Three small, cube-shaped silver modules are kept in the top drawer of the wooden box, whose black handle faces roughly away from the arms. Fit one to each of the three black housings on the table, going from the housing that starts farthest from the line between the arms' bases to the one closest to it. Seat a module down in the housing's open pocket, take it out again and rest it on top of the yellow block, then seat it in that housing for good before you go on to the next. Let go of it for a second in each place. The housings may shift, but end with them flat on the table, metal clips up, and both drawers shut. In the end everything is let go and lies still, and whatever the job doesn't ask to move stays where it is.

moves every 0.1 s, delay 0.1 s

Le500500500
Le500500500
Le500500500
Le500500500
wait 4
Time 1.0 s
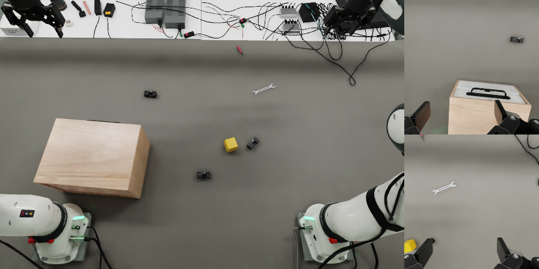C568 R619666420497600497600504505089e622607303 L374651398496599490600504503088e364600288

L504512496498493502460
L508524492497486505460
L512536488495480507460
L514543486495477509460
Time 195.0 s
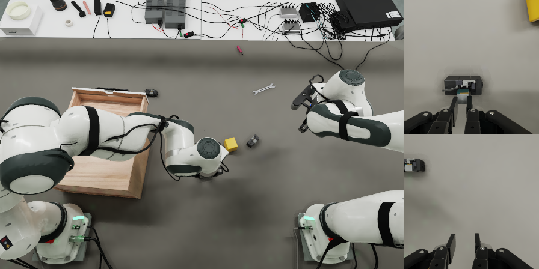C568 R607735360500600500569500572031e627599265 L503759311500600498600500506016e410621297

L502502501
L502501501
L502501501
L502501501
L502501501
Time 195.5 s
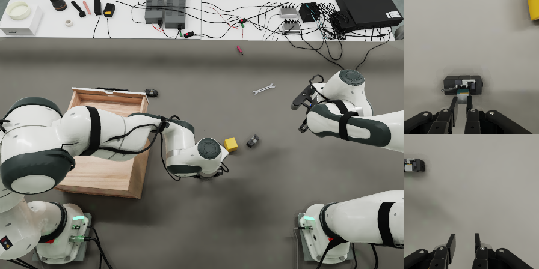C568 R607735360500600500569500572031e627599265 L503760311500600498600501507016e410621297

L501501502
L501501502
L500501503
L500500502
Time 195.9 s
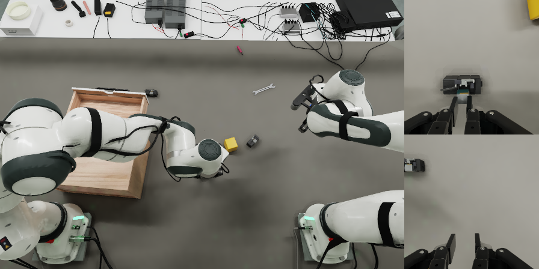C568 R607735360500600500569500572031e627599265 L504760311500600499600501507016e411622297

hold
hold
hold
hold
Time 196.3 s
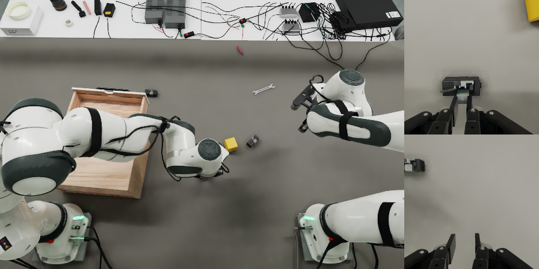C568 R607735360500600500569500572031e627599265 L504760311500600500600500507016e411622297

L500502500
L500503500
L500505500
L500506500
L500506500
L500506501
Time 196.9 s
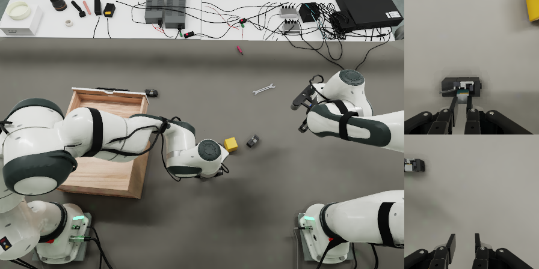C568 R607735360500600500569500572031e627599265 L504761311500600500600500506016e411622297

L500505502
L500505503
L501504503
L501504502
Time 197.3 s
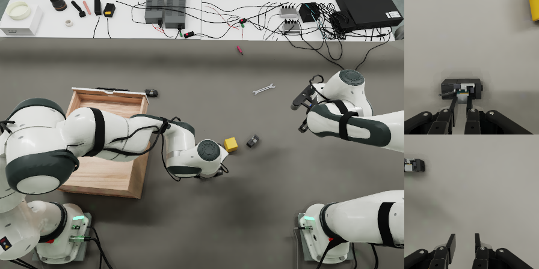C568 R607735360500600500569500572031e627599265 L504762312500600500600500506016e411623297

L501503502
L502502501
L502501501
L502501501
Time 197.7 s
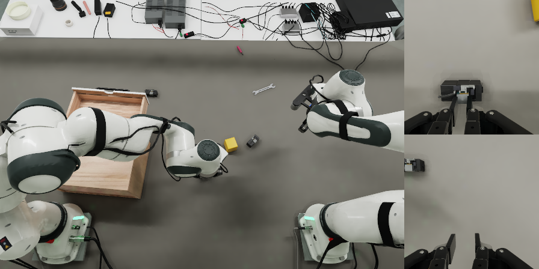C568 R607735360500600500569500572031e627599265 L503763312500600500600500507016e412623298

L502501501
L502501501
hold
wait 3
L500500501500500500514
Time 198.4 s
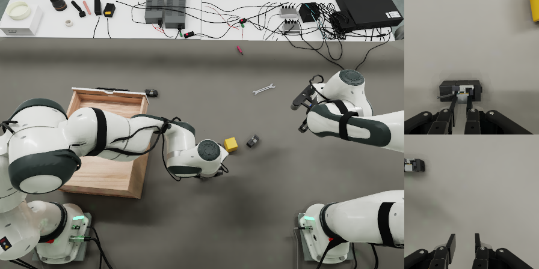C568 R607735360500600500569500572031e627599265 L504763312500600500600500506016e412623298

L500500501500500500514
L500500500500500500514
L499500500500500500508
hold
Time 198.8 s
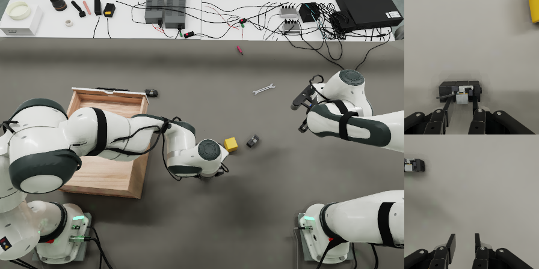C568 R607735360500600500569500572031e627599265 L504763312500600500600500507031e412623298

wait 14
L498496499
L498493498
L497488497
L496483495
L496477495
L496472495
L492466499
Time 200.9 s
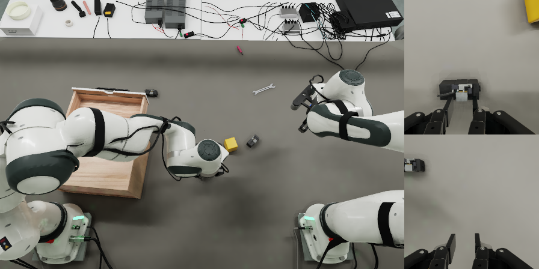C568 R607735360500600500569500572031e627599265 L505760312501600501600499506030e411622297

L488463503
L478461511
L470461518
L464465523497501501500
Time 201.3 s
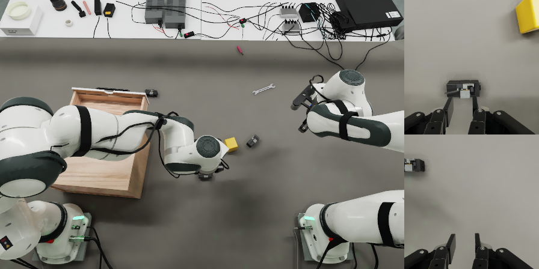C568 R607735360500600500569500572031e627599265 L503752315501600503600499507030e407618295

L460469525497502501500
L461473523496502500500
L462475521496502500500
L463476520496502500500
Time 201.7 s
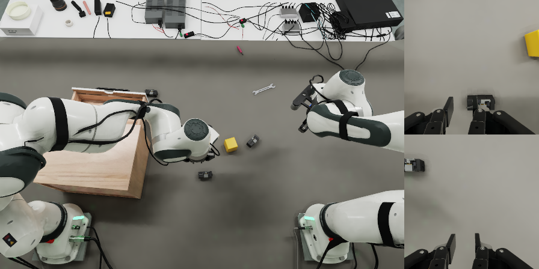C568 R607735360500600500569500572031e627599265 L492744327500600503600500506030e398611294

L464476521496503500500
L474480512496502500500
L474480512496502499500
L473479513496502499500
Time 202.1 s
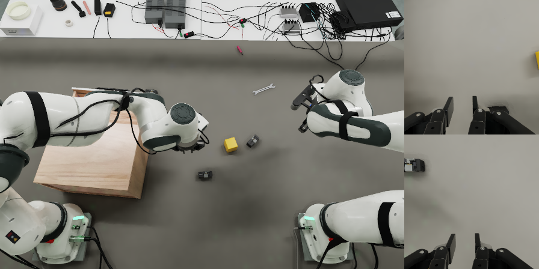C568 R607735360500600500569500572031e627599265 L484740335499600503600500505030e392608292

L470478517496503499500
L475481513496502499500
L474480515497502499500
L473479516497502499500
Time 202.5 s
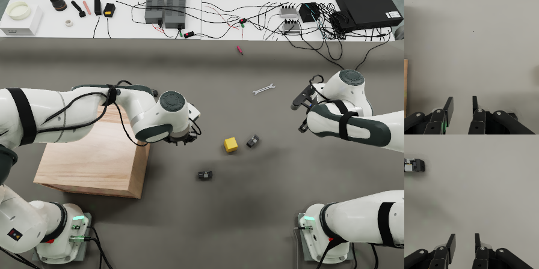C568 R607735360500600500569500572031e627599265 L476736342499600503600501504030e388606291

L470477519497503499500
L476481514496502499500
L474480516496502499500
L473480517496502499500
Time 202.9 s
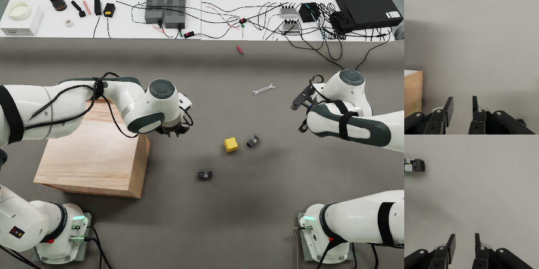C568 R607735360500600500569500572031e627599265 L468731349499600503600501503030e384604289

L471478520497502498500
L477481515497502498500
L476480516497502498500
L475479516496502498500
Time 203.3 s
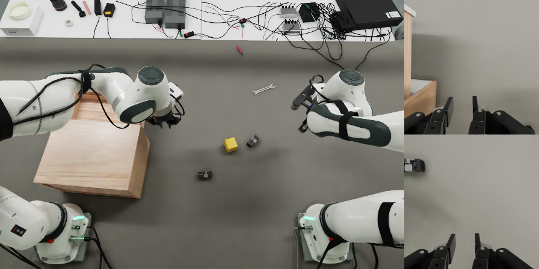C568 R607735360500600500569500572031e627599265 L460727357498600503600502502030e381603288

L472478519496503498500
L479481514496502497500
L479480517497502497500
L479479518496503497500
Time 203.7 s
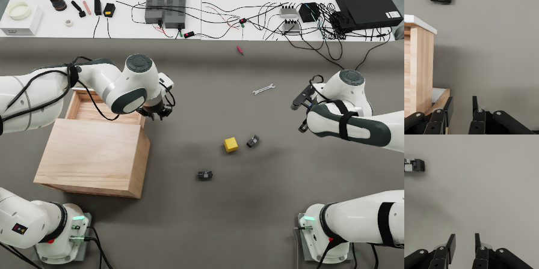C568 R607735360500600500569500572031e627599265 L452723365498600503600502501030e379602287

L476477522496503497500
L483480517496502497500
L482481520496502497500
L482482521496503497500
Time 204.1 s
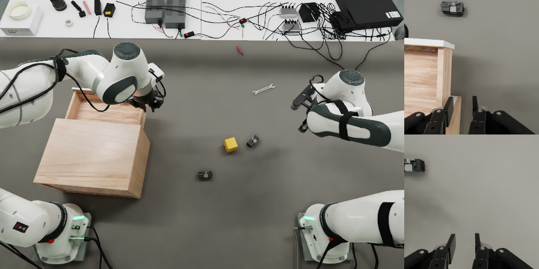C568 R607735360500600500569500572031e627599265 L444719372497600503600503501030e376601286

L478482525496503497500
L485484520496503496500
L483486522496503496500
L482488523496503496500
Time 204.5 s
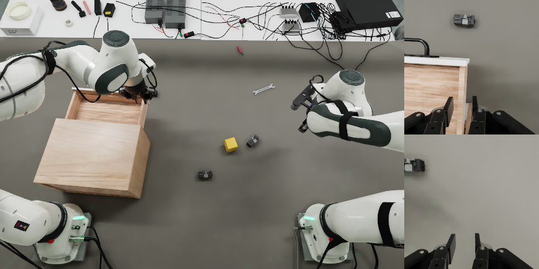C568 R607735360500600500569500572031e627599265 L436716379497600503600503500030e375601287

L479489527496503496500
L486491522496502496500
L485493525496503496500
L485496527496503496500
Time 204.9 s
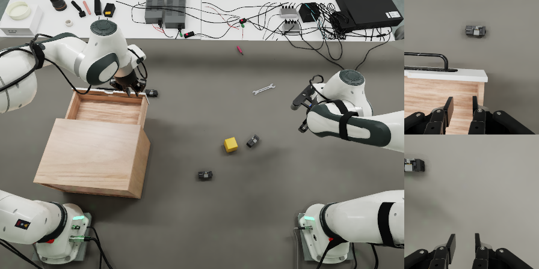C568 R607735360500600500569500572031e627599265 L427714387496600504600504499030e373601288

L481498532496503496500
L487499526496503496500
L485500529496503496500
L484500530496503496500
